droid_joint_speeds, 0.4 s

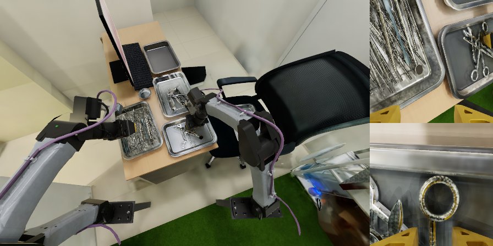R joints 28 128 96 -50 -13 10, 384 -61 26, 2 26 -97, 33 -91 -24, 21. L joints -8 75 63 -50 21 -19, 299 205 188, 38 -42 -83, 0 -89 45, 36. Camera 48 -9 736, 45 -2 -89, -3 -100 0

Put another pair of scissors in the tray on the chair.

[0.00, 0.00, -0.01, 0.01, -0.01, 0.01, 0.89, 0.00, 0.00, 0.00, 0.00, 0.00, 0.00, 0.62]
